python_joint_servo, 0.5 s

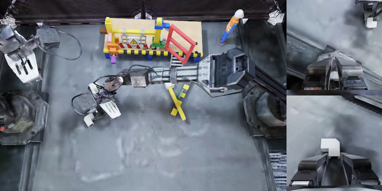R joints -10 53 -30 46 41 -72, 1 202 15, -39 59 -71, 83 56 1, 21. L joints 32 -37 37 0 88 2, 86 330 211, 0 -1 -100, -87 -49 0, 2. Camera -177 20 787, 31 -1 -95, -3 -100 0
right.servo_j([-0.170, 0.917, -0.524, 0.809, 0.710, -1.261])
right.gripper.move(0.021)
left.servo_j([0.558, -0.638, 0.653, -0.008, 1.537, 0.036])
left.gripper.move(0.002)

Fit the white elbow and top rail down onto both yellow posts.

right.servo_j([-0.170, 0.863, -0.547, 0.756, 0.765, -1.198])
right.gripper.move(0.000)
left.gripper.move(0.001)
